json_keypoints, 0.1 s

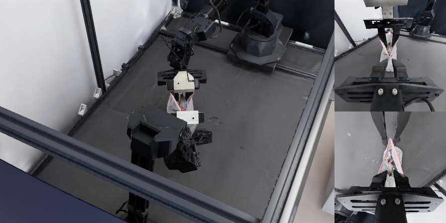R 117 -20 110, -5 6 -100, 87 50 -1, 19. L 73 58 104, 46 -84 -27, -88 -48 0, 11. Camera -233 744 982, 31 -59 -74, -89 -46 -1
{"right": {"points": [122.9, -27.0, 229.4, 100.3, -29.5, 110.0, 134.3, -10.0, 109.5]}, "left": {"points": [17.6, 158.9, 136.7, 59.5, 50.1, 104.3, 86.8, 65.1, 104.4]}}

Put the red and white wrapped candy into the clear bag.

{"right": {"points": [124.8, -26.5, 226.1, 110.7, -23.1, 106.6, 128.0, -13.2, 106.5]}, "left": {"points": [17.6, 159.0, 136.9, 64.4, 52.9, 104.5, 81.9, 62.5, 104.5]}}
